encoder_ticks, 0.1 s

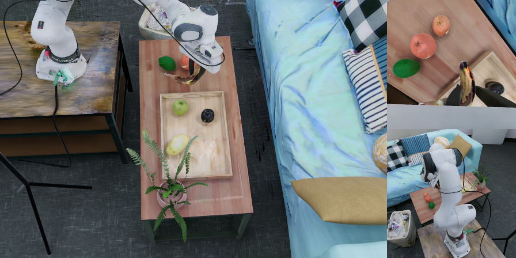R joints -8 26 4 -118 -23 137 13, 551 -76 130, -13 -23 -97, 73 -68 6, 32. Camera 529 -1137 1685, 1 46 -89, 100 -1 0
1959,2347,2095,705,1790,3603,2191,32

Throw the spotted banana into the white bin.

2012,2292,2134,638,1827,3628,2299,0
